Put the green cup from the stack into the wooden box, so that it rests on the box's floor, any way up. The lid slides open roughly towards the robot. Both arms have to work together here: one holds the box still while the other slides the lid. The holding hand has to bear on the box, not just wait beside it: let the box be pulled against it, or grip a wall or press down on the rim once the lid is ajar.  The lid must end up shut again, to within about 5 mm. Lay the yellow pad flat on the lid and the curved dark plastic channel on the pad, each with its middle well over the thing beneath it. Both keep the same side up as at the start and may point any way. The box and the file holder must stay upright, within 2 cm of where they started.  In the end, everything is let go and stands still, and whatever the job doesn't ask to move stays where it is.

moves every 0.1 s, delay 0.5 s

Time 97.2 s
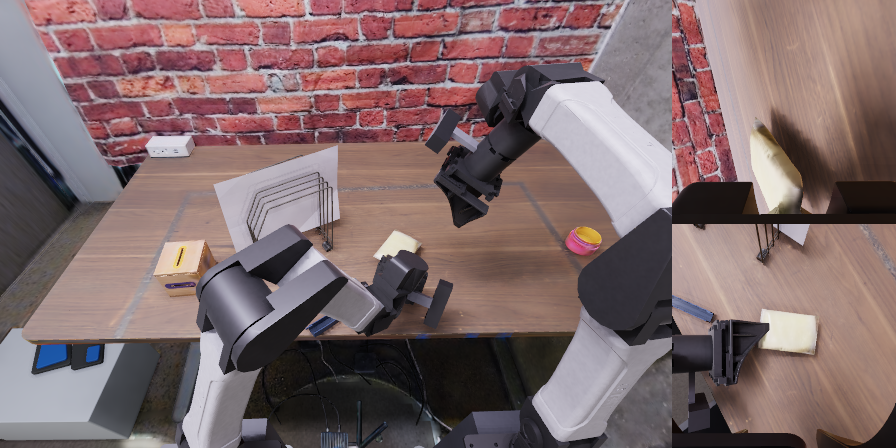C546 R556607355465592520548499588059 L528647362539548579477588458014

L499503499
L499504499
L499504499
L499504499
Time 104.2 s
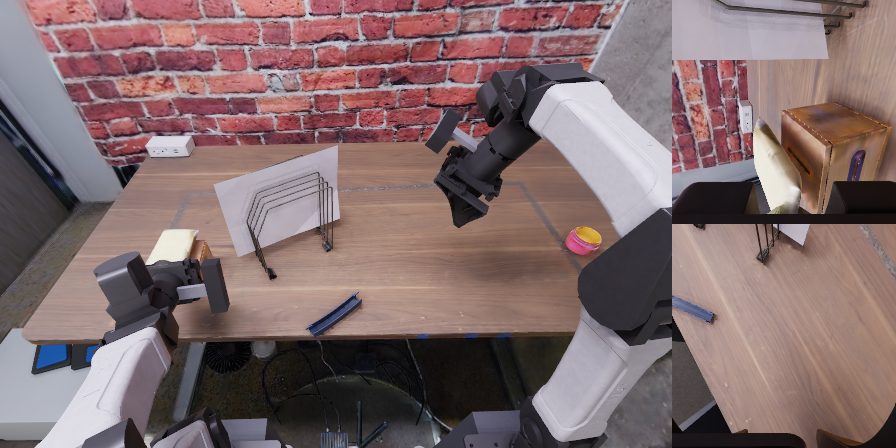C546 R556607355465592520548499588059 L410627343486544589506590457013

L502503502
L503502501
L503504501
L503505500
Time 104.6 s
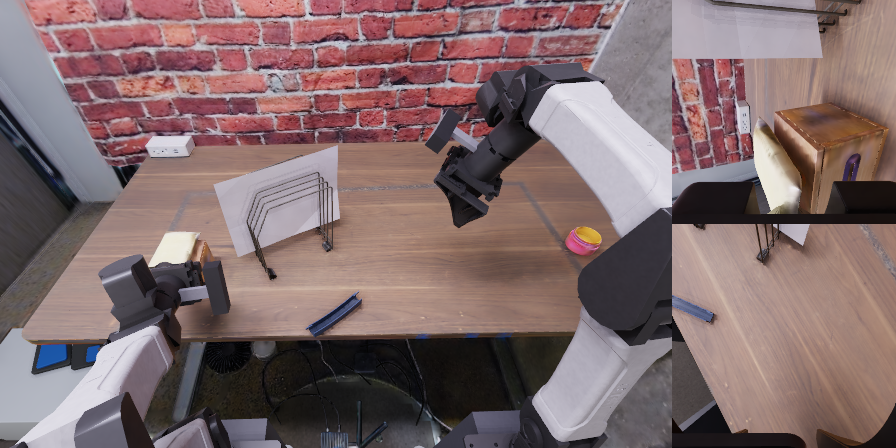C546 R556607355465592520548499588059 L410630344486544589506590456013

L503505500
L502504500
L501502500
hold
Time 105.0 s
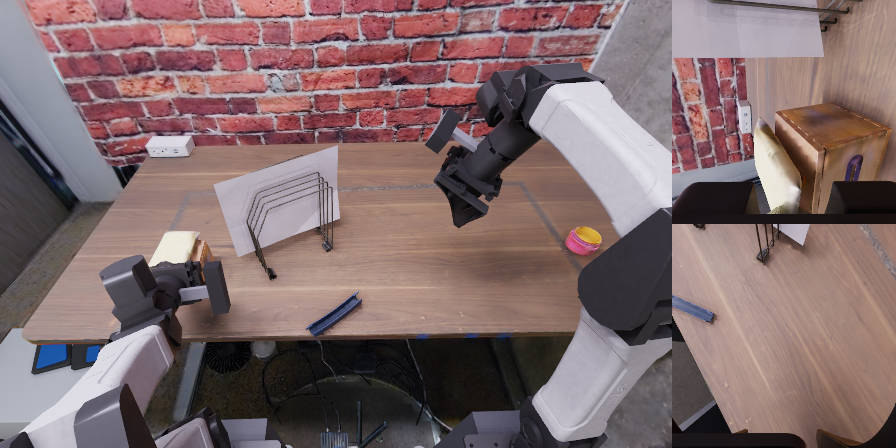C546 R556607355465592520548499588059 L410630345486543589506590457013

hold
hold
R503500500501504501500 L500500500500500500532
R506500499503509502500 L500500500500500500532
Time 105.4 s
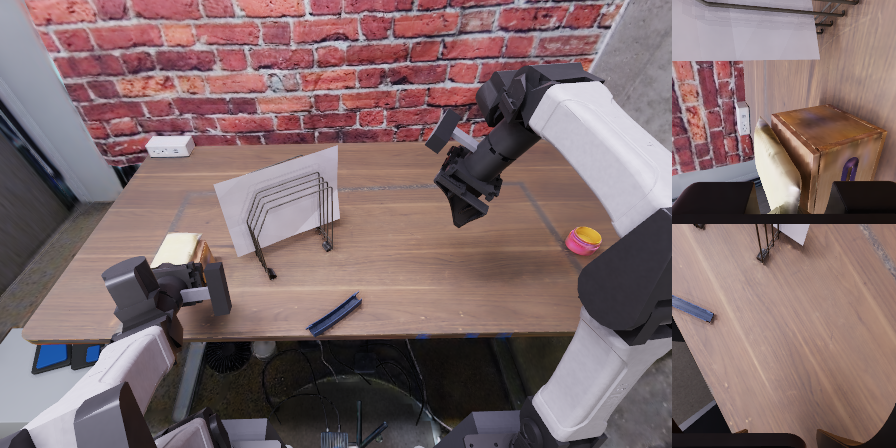C546 R556607355465592520548499588059 L410631345487544589506590457013

R508500498505513503500 L500500500500500500528
R510495498508515504500 L500501500500500500506
R506490502508512503500 L502500490
R503489505507508502500 L503499480
R501492506505504501500 L505499471
R501495504503503500500 L506500467
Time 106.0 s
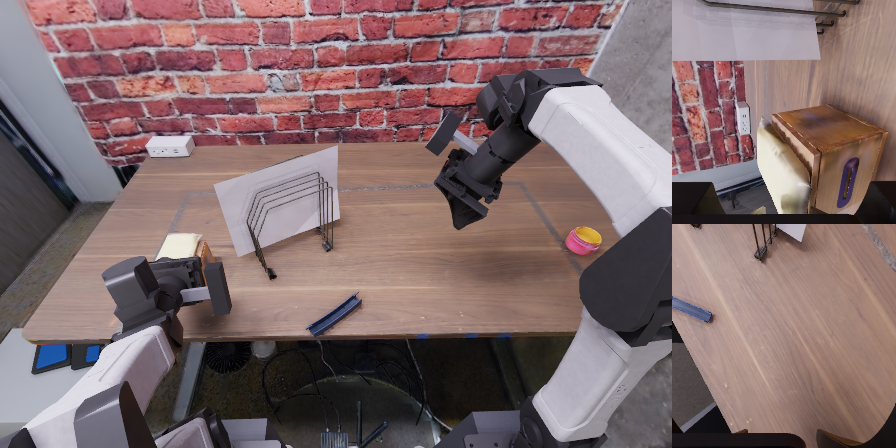C546 R557610354465592520552501585059 L410630345487543589506590457046

R501496502502502500500 L517508473492502491500
R501496501 L528516479487503483500
R502496500 L536521484483502477500
R502496500 L538518488483501473500
